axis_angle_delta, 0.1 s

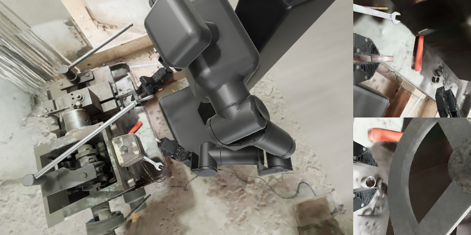R 277 -156 69, 83 18 -54, 22 -98 2, 37. L 223 120 95, 38 -59 -72, -82 -57 4, 13. Camera 196 272 1164, -9 -22 -97, -92 38 0

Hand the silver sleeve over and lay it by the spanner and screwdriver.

right position: 1.3 -0.3 -0.7; rotation: -0.11 -0.19 -0.98 3.0; gripper: 3.8
left position: 3.3 3.4 -1.0; rotation: -0.18 0.00 0.98 16.7; gripper: 0.0
